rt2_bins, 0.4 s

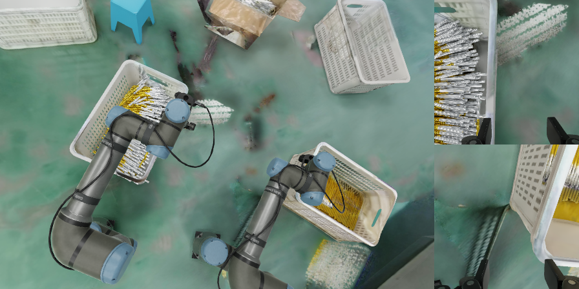R 337 -590 363, -18 -17 -97, -13 -97 19, 60. L 509 -6 428, 21 -7 -97, -22 -98 2, 59. Camera 142 21 1503, 27 -18 -95, 13 -97 22

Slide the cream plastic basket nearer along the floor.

0 134 115 123 135 118 112 83 131 119 127 130 128 128 84
